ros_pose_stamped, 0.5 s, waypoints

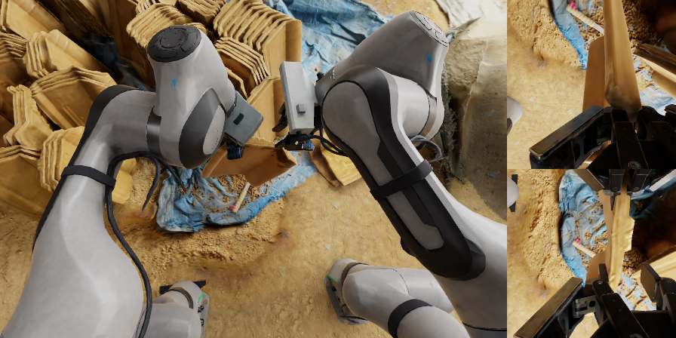R 396 -64 461, 1 50 -87, 100 -1 1, 40. L 400 32 435, 1 -18 -98, 100 0 1, 9. Camera 148 30 1015, 30 -4 -95, -13 -99 0
right_pose: {position: {x: 0.3957, y: -0.0644, z: 0.4613}, orientation: {x: -0.685, y: -0.681, z: -0.187, w: 0.178}}
right_gripper: {position: 0.0396}
left_pose: {position: {x: 0.4002, y: 0.0323, z: 0.4350}, orientation: {x: 0.704, y: 0.704, z: -0.062, w: 0.066}}
left_gripper: {position: 0.0094}

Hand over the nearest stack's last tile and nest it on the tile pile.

right_pose: {position: {x: 0.3912, y: -0.0288, z: 0.4007}, orientation: {x: -0.708, y: -0.657, z: -0.192, w: 0.176}}
right_gripper: {position: 0.0399}
left_pose: {position: {x: 0.3954, y: 0.0359, z: 0.4334}, orientation: {x: 0.704, y: 0.705, z: -0.062, w: 0.061}}
left_gripper: {position: 0.0002}
